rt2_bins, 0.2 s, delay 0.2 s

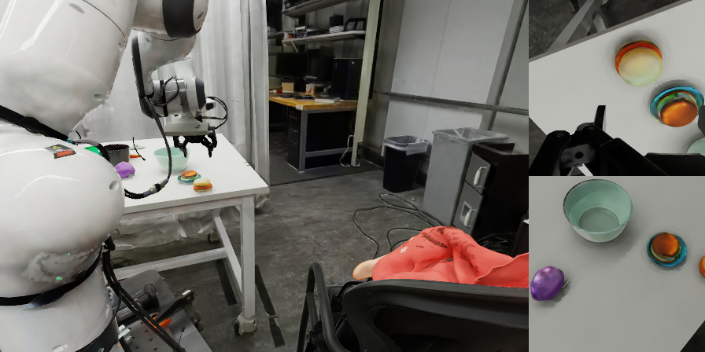R 567 -471 141, 23 -20 -95, 64 77 -1, 84. Camera -383 -33 465, 73 -57 -37, -62 -79 0

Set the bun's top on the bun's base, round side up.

0 128 128 128 128 128 128 12
